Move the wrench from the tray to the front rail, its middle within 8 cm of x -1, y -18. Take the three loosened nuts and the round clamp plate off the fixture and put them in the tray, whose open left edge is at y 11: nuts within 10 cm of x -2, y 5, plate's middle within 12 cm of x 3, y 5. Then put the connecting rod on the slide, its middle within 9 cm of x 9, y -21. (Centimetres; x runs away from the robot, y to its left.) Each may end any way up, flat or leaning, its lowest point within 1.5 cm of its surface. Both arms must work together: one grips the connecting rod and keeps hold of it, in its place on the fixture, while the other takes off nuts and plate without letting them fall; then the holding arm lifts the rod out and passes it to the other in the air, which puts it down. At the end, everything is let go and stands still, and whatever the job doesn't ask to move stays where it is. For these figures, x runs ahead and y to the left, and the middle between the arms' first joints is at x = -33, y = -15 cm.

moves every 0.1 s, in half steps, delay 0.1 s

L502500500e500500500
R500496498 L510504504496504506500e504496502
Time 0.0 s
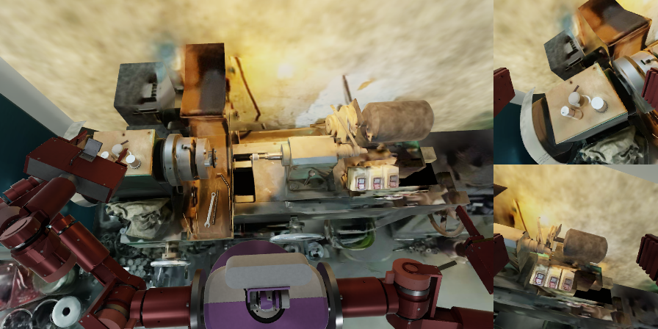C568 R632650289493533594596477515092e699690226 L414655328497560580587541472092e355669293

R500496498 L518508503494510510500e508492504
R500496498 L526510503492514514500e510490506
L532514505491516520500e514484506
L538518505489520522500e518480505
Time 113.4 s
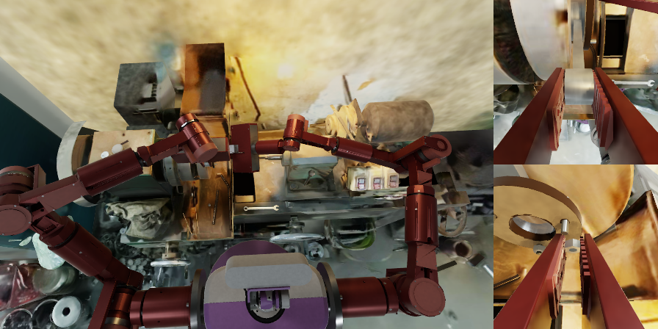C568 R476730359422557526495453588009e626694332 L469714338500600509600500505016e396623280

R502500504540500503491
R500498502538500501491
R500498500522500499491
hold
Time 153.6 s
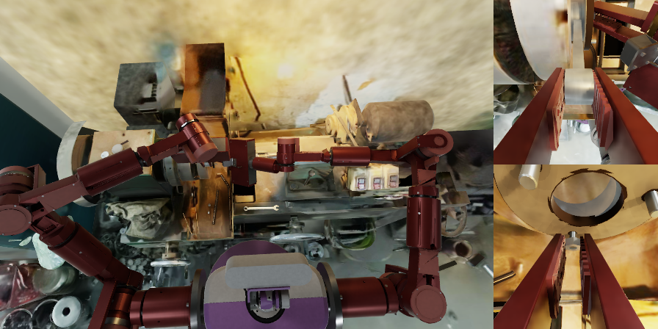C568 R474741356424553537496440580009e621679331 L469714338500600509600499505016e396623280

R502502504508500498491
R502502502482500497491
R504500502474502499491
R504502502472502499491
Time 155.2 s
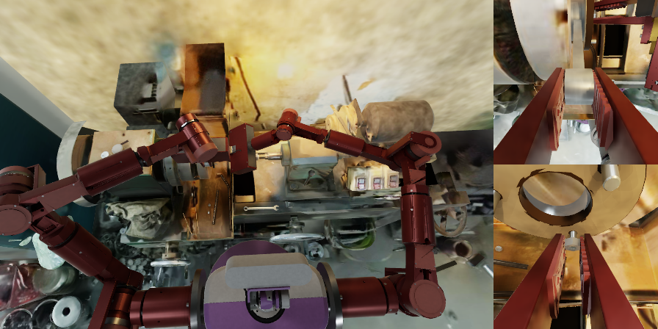C568 R474741355426567500494494600009e619691333 L469714338500600509600499505016e396623280

R504502500472500497491
R504502500472500497491
R504504498472500497491
R504502500474500499491
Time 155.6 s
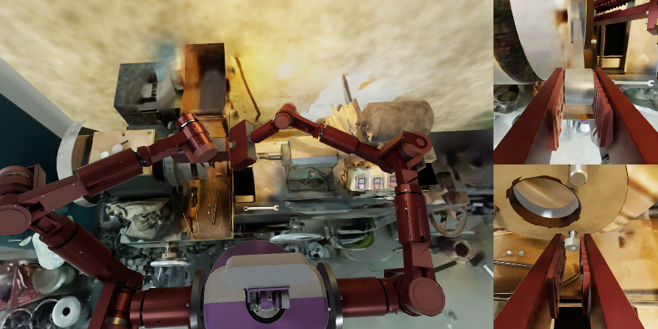C568 R474741354427567485494515599009e616695334 L469714338500600509600499505016e396623280

R504504502500500500491
R504504504526500499491
R506502506534500501491
R506502506534500501491
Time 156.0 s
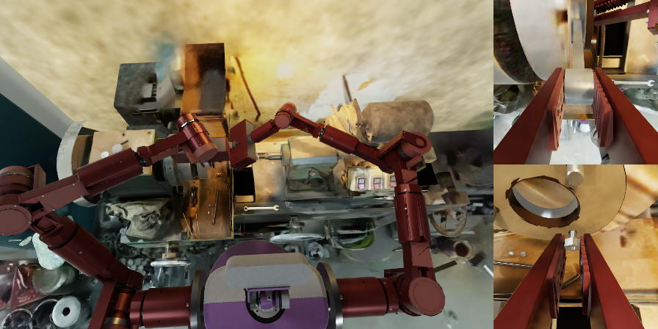C568 R474741354427567488495512599009e616695334 L469714338500600509600499505016e396623280

R506502506534500501491
R504502506534500501491
R504502506534500499491
R506500506534500499491
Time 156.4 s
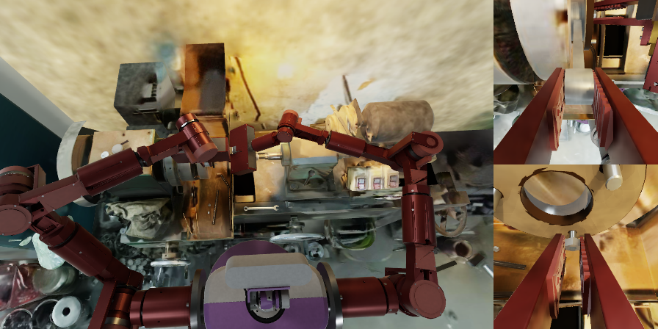C568 R474741355426567506495486599009e620689333 L469714338500600509600499505016e396623280

R504500506536498501491
R504502506536498501491
R506502506534500499491
R504500508534500499491
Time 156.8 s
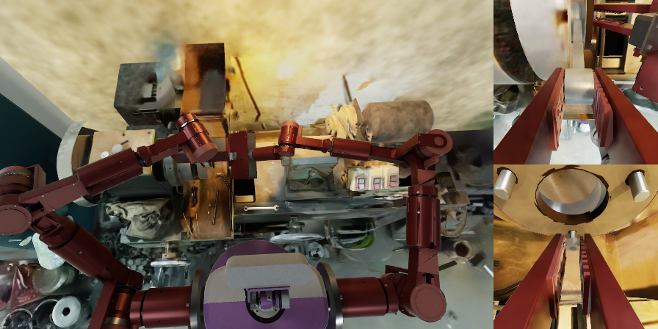C568 R475741355425562522496462592009e622681331 L469714338500600509600499505016e396623280

R504500508536500499491
R504500508536500501491
R504500508536498501491
R504502506536500499491
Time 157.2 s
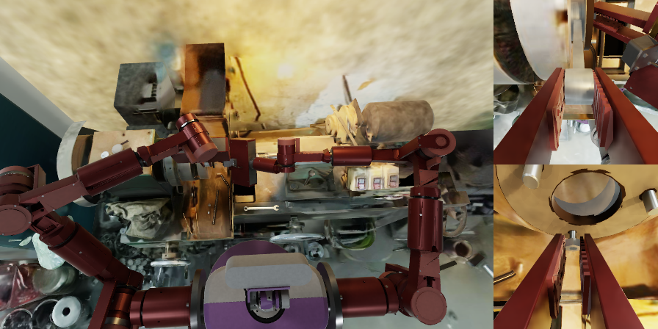C568 R475741355424553537496440580009e621675330 L469714338500600509600499505016e396623280

R504504506520500497491
R504504504
R504500506
R506502506
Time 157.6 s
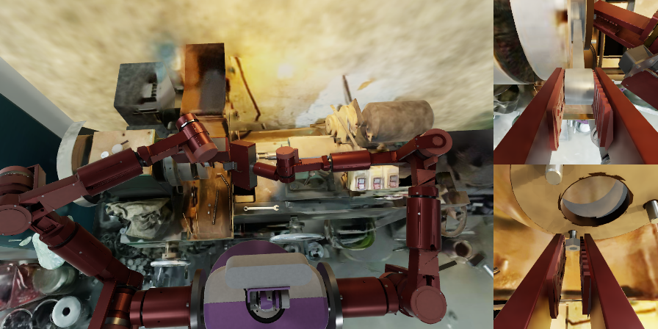C568 R475741356423549542496431572009e621678330 L469714338500600509600499505016e396623280

R504502504e504510502
R504502506
R506502506
R504502504
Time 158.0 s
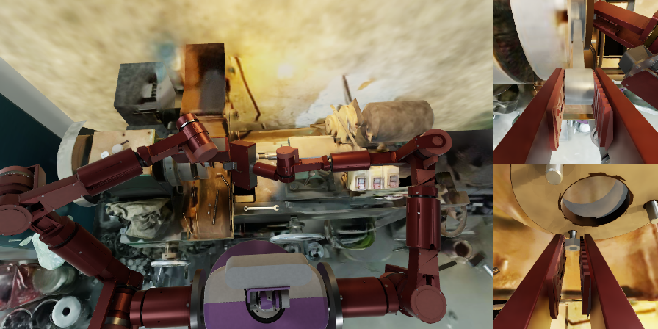C568 R475741356423549542495431572009e621678331 L469714338500600509600499505016e396623280

R504502506
R504502504490502498491
R502502502478502499491
R502502502472502499491
R504502502472502497491
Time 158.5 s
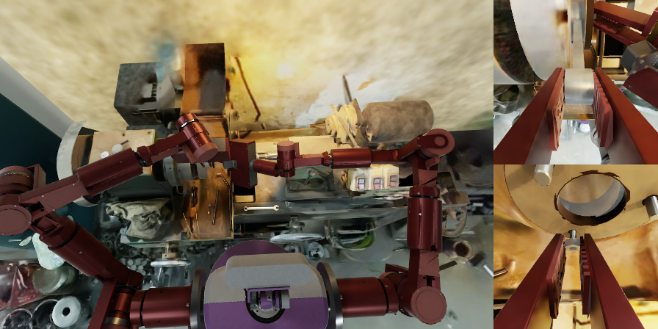C568 R475741356424553537495438578009e621676330 L469714338500600509600499505016e396623280

R504502500472502497491
R504504500472502499491
R504506500472502499491
R504504500472502499491
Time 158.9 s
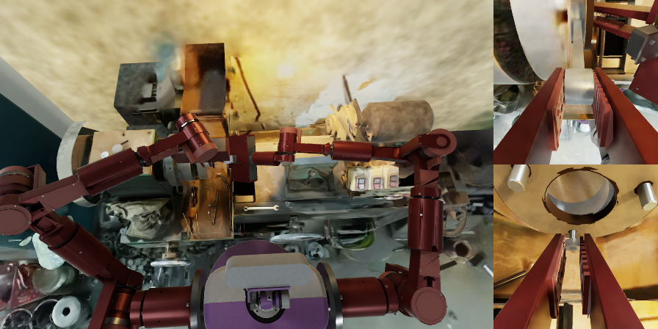C568 R475741355425561525494455589009e621676330 L469714338500600509600499505016e396623280

R504504500472502499491
R504504500472502497491
R504504500472502497491
R504504500472502499491
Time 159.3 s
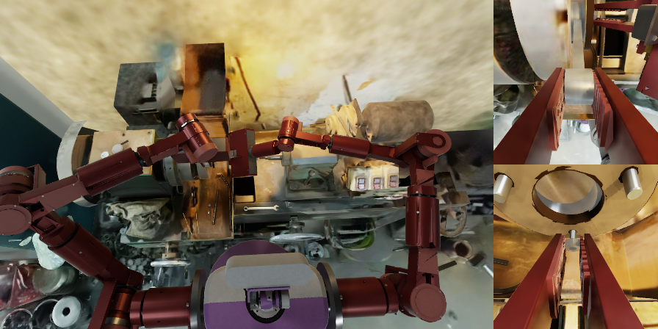C568 R475741355426566513494474596009e621683331 L469714338500600509600499505016e396623280

R504504500472502499491
R504504500472502497491
R504502500472502497491
R504502500472500499491
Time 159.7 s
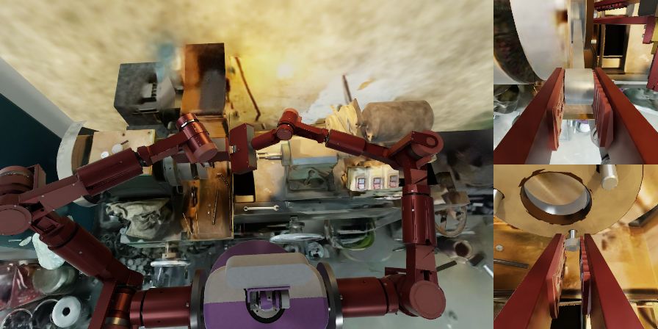C568 R475741355426568500494495600009e619689333 L469714338500600509600499505016e396623280

R504504498472500499491
R504504498474500497491
R504504500474500497491
R504504500472500497491
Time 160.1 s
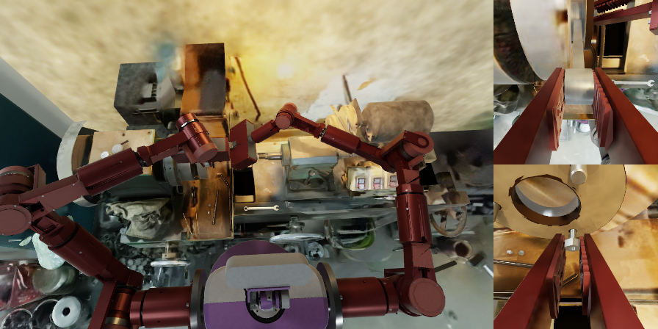C568 R475741355427567486494515599009e616694334 L469714338500600509600499505016e396623280

R504504500484502499491
R504502500
R504502502
R504504502
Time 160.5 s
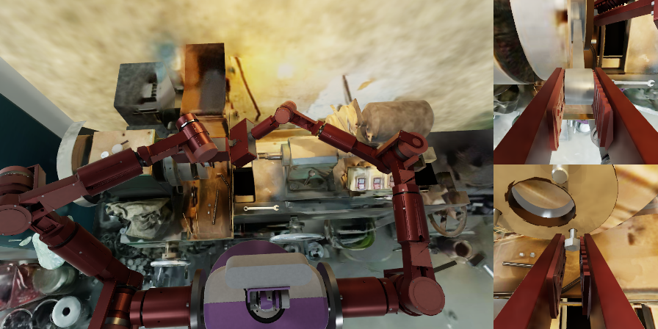C568 R475741354427565480495524597009e614696334 L469714338500600509600499505016e396623280

R504502502
hold
R504504500
R504504502
R504502504514500500491
R504502504528500499491
R506502506534500499491
R504502506534500501491
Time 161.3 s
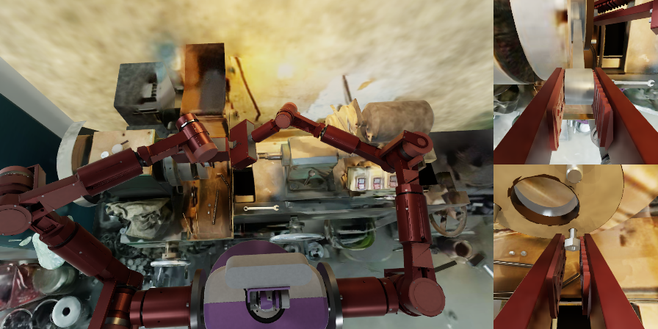C568 R475741355427567488495512599009e617694334 L469714338500600509600499505016e396623280

R504502506534500501491
R504502506534500501491
R504502504534498501491
R502500504534498501491
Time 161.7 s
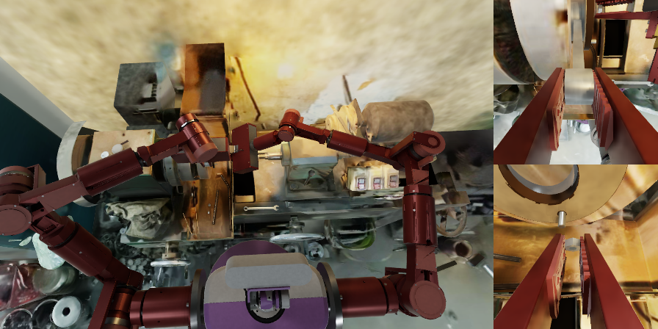C568 R477743357427568507496486599009e621687332 L469714338500600509600499505016e396623280

R502498500534500501491
R502498502534500501491
R500498504534500501491
R500496504534500501491
